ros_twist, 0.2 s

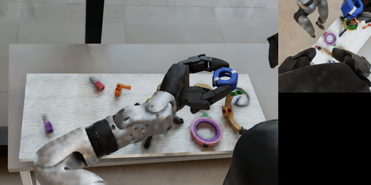R 302 -187 295, -22 41 -89, 74 67 12, 33, tips -21 78 124, -19 118 116, -53 60 56. L 280 -62 295, -14 -93 34, 99 -17 -4, 45, tips 4 55 129, 4 109 133, 42 40 58. Camera -135 202 780, 61 -16 -78, -8 -99 14

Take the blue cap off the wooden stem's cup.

right_twist: {linear: {x: 0.000, y: 0.000, z: 0.000}, angular: {x: 0.00, y: 0.00, z: 0.00}}
right_gripper: {position: 0.038}
right_thumb: {thumb_x: 0.000, thumb_y: 0.000, thumb_z: 0.000}
right_index: {index_x: 0.000, index_y: 0.000, index_z: 0.000}
right_middle: {middle_x: 0.000, middle_y: 0.000, middle_z: 0.000}
left_twist: {linear: {x: 0.007, y: -0.035, z: -0.012}, angular: {x: 0.01, y: -0.03, z: -0.04}}
left_gripper: {position: 0.000}
left_thumb: {thumb_x: 0.000, thumb_y: 0.000, thumb_z: 0.000}
left_index: {index_x: 0.000, index_y: 0.000, index_z: 0.000}
left_middle: {middle_x: 0.000, middle_y: 0.000, middle_z: 0.000}
